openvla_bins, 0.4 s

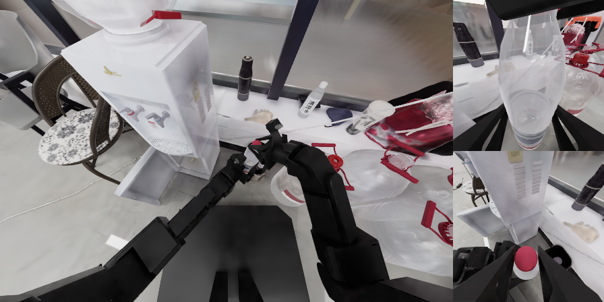R 97 -23 437, -58 -30 75, 74 -58 34, 38. L 99 35 530, 70 -52 49, 70 61 -37, 64. Base. Camera 979, 0 -50 -87

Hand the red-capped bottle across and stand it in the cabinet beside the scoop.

128 128 128 129 128 128 0 127 129 128 128 128 128 51 128 128 128
